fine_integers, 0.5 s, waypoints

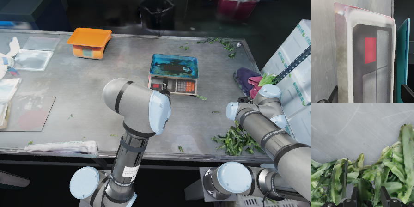R 284 -503 68, -8 -6 -99, 58 -82 0, 38. L 569 -63 90, 89 -12 -44, 44 -6 90, 88. Camera -104 41 935, 54 -4 -84, -4 -100 2
28436,-50345,6776,29601,9366,-1532,3770,56875,-6299,9030,16184,14159,8803,8760

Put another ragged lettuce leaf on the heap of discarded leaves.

28025,-50366,6520,29649,9280,-1530,3699,56912,-6370,9081,16187,14144,8792,8760
